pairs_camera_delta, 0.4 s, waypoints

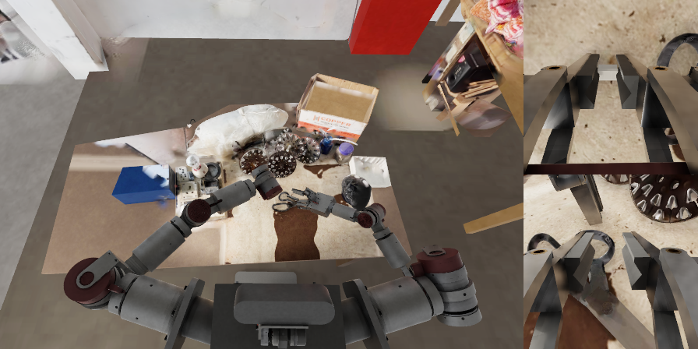R 141 91 1218, -69 -21 69, 57 -74 35, 26. L 45 68 1261, 15 22 96, 82 52 -25, 15. Camera 1191, 1 -42 -91

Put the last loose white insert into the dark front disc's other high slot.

R: position x=+0 y=+0 z=+0 rotation rx=+0.0 ry=+0.0 rz=+0.1 grip=+1 | L: position x=-1 y=-2 z=+5 rotation rx=+1.1 ry=-0.2 rz=+1.0 grip=-1
